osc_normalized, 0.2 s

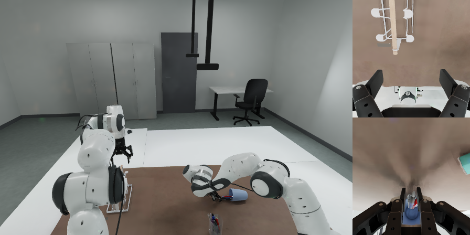R 526 -183 17, 0 -68 -73, 100 0 0, 22. L 513 436 337, -15 -3 -99, 5 -100 3, 88. Camera -411 180 976, 93 -7 -36, -7 -100 0

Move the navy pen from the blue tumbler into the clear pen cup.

[0.000, 0.000, 0.000, 0.000, 0.000, 0.000, 0.49, 0.000, 0.000, 0.000, 0.000, 0.000, 0.000, -0.99]
